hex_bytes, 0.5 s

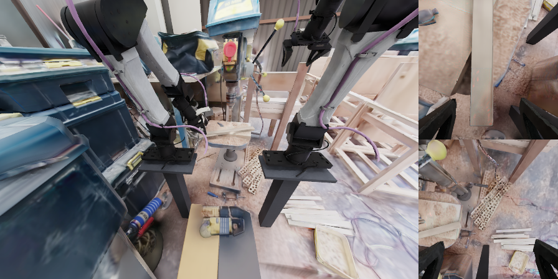R 351 42 569, 3 89 45, 99 2 -10, 90. L -48 305 522, 52 85 7, 17 -2 -99, 64. Camera 376, -3 58 82, 100 6 0

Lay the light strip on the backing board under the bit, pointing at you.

80080080080080080000082478B97080181181847D
